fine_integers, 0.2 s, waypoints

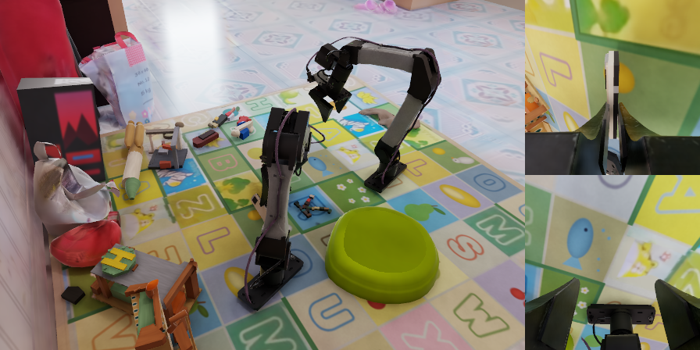R 248 -290 177, 33 0 -94, 1 -100 0, 85. L 197 127 50, 44 43 -79, -30 -76 -58, 9. Camera -418 802 873, 53 -58 -62, -73 -68 0
24846,-29049,17736,-30937,-98,-5279,8453,19668,12747,4996,-24734,5754,-4708,922

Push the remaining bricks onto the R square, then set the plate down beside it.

24921,-29112,17684,-30964,-19,-5214,8404,19842,14520,5054,-24023,5891,-4547,0
